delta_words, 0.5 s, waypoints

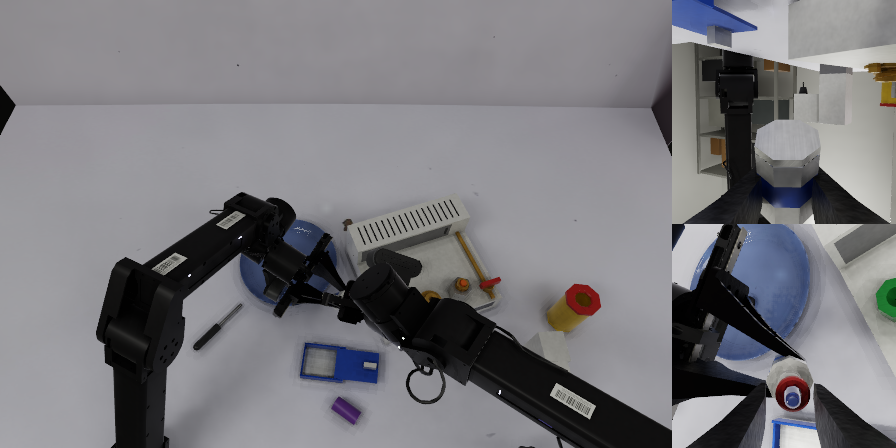R 31 714 293, -35 76 55, 89 45 -6, 27. L 5 758 315, 84 29 -47, 49 0 87, 28. Camera 877, 0 85 52, 100 1 0

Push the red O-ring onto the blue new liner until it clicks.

R right 4 up 10 near 3 tipnear 2 ccw 1 close 27 L right 0 close 12
